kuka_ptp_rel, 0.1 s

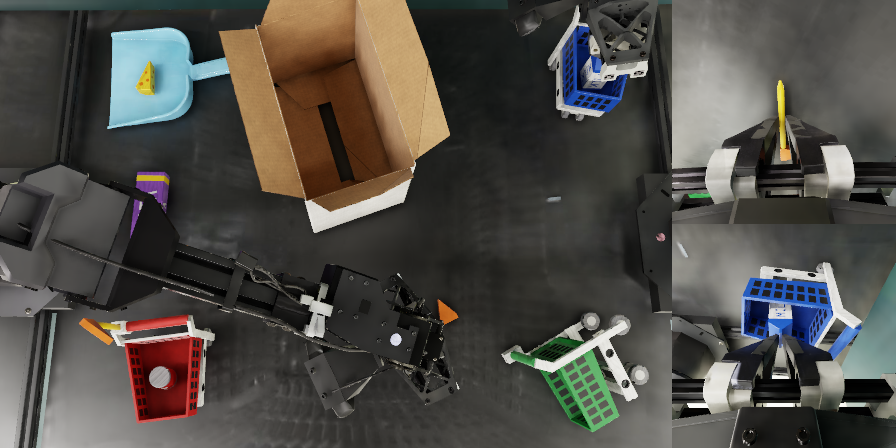R joints -49 -1 28 -8 77 -46, 223 -310 133, -8 -26 -96, 100 -1 -8, 2. L joints -15 44 -21 6 61 135, -124 -71 13, 6 -12 -99, 89 45 0, 4. Camera -165 8 802, 24 3 -97, 1 -100 -3

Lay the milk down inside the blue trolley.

R: PTP_REL {A1 0.02, A2 -0.49, A3 -0.42, A4 0.07, A5 0.77, A6 -0.37}
R: GRIP(0.0)
L: PTP_REL {A1 -0.35, A2 -1.33, A3 2.46, A4 1.04, A5 -0.31, A6 -8.17}
L: GRIP(0.0)
